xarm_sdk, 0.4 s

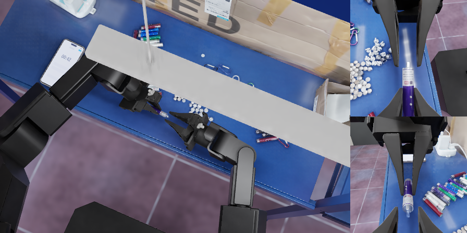R 485 13 128, 11 98 -18, 99 -12 0, 22. L 490 61 128, -8 -71 -70, -99 11 0, 12. Camera 207 -108 1387, 22 9 -97, 40 -92 1
right.set_servo_cartesian([485.0, 13.2, 127.5, -179.4, -79.5, 82.8])
right.set_gripper_position(187)
left.set_servo_cartesian([490.3, 60.8, 128.4, 180.0, -45.4, -96.5])
left.set_gripper_position(101)

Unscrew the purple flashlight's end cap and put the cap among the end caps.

right.set_servo_cartesian([485.5, 11.8, 128.2, -180.4, -80.0, 83.6])
right.set_gripper_position(0)
left.set_gripper_position(0)
